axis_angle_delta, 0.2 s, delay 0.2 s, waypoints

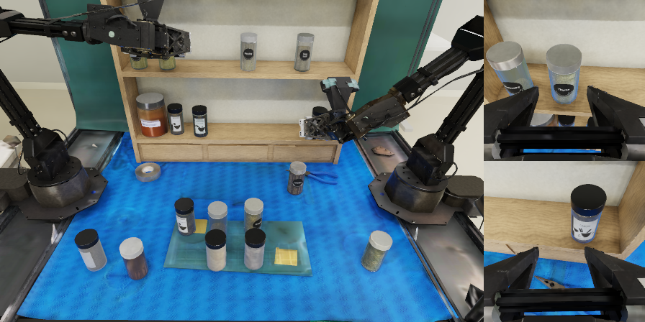R 147 -217 160, 84 16 -51, 17 -99 -3, 53. L 171 197 371, 93 8 -35, 8 -100 -1, 53. Camera -621 5 603, 81 -1 -59, 0 -100 2

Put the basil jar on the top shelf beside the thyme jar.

right position: -3.5 1.5 -1.0; rotation: 0.01 0.22 0.98 20.1; gripper: 5.4
left position: -4.0 -0.5 2.0; rotation: -0.06 0.33 -0.94 8.6; gripper: 5.4
